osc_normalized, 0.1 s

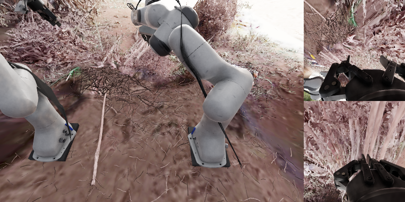R 727 -67 125, 13 6 -99, 24 97 9, 11. L 539 474 347, 14 -39 -91, 62 75 -23, 88. Camera -406 -126 773, 65 3 -76, 3 -100 0

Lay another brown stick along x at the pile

[0.000, 0.000, 0.000, 0.000, -0.002, 0.004, 0.93, 0.000, 0.000, 0.000, 0.000, 0.000, 0.000, -1.00]
